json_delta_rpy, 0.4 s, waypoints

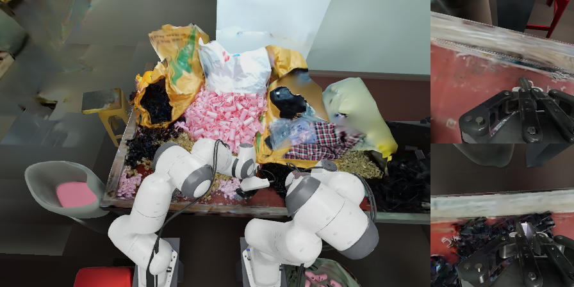R 234 -474 84, -11 1 -99, 11 99 -1, 11. L 270 -206 14, -49 -10 -87, -19 98 0, 1. Camera -143 2 1241, 54 -2 -84, -1 -100 2

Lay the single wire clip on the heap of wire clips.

{"right": {"position": {"x": 24.9, "y": 54.6, "z": -0.2}, "rotation": {"roll": 0.4, "pitch": 0.7, "yaw": 4.4}, "grip": 0.00}, "left": {"position": {"x": 9.6, "y": 10.3, "z": 21.2}, "rotation": {"roll": 0.2, "pitch": 0.2, "yaw": 0.0}, "grip": 0.00}}
